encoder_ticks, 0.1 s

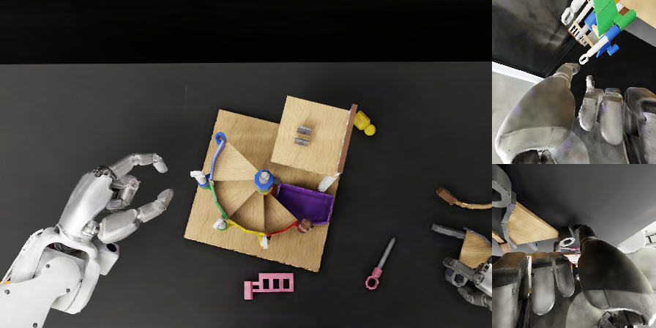R joints 32 -71 12 74 -121 -53 32, 270 -352 20, 16 34 -93, -81 -49 -32, 42, tips -52 -69 198, -50 -121 198, -26 -77 96, -8 -80 90, 10 -86 79. L joints 30 -70 29 105 -56 -32 28, 398 158 218, 28 -93 -22, 96 29 0, 26, tips -47 78 193, -45 112 193, -25 79 99, -6 81 93, 14 87 84. Camera 260 33 1030, 20 0 -98, 2 -100 0
2415,1237,2179,2892,674,1442,2415,42,-52,-69,198,-50,-121,198,-26,-77,96,-8,-80,90,10,-86,79,2391,1255,2375,3237,1408,1686,2372,26,-47,78,193,-45,112,193,-25,79,99,-6,81,93,14,87,84

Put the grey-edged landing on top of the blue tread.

2415,1237,2179,2892,673,1442,2415,0,-49,-76,196,-47,-114,197,-26,-77,96,-8,-80,90,10,-86,79,2391,1255,2375,3237,1408,1686,2372,29,-47,78,193,-45,111,193,-25,79,99,-6,81,93,14,87,84
